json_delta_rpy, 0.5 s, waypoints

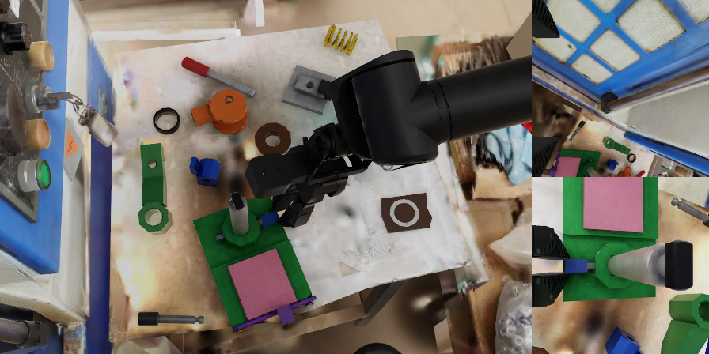R 384 -223 39, 12 28 -95, 92 -40 0, 16. L 265 234 528, 54 -9 -84, -16 -99 0, 108. Camera 169 35 1039, 26 -26 -93, -71 -71 0

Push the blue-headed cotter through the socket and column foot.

{"right": {"position": {"x": -2.8, "y": -2.8, "z": 0.0}, "rotation": {"roll": 0.0, "pitch": 0.0, "yaw": 0.2}, "grip": 0.28}}
